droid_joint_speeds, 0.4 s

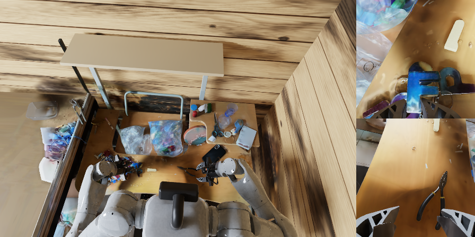R joints -97 -37 78 -127 -3 19 69, 274 -105 105, 5 63 -78, 98 13 17, 46. L joints 125 -51 -113 -116 11 15 -62, 306 295 47, 43 -41 -80, -86 -46 -22, 13. Camera -99 -3 1283, 52 3 -85, 8 -100 1

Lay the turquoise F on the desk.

[0.73, -0.73, -0.94, 0.16, -0.60, 0.64, 0.01, 0.42, -0.34, 0.06, 0.54, -0.13, -0.06, -0.01, -0.11, 0.93]
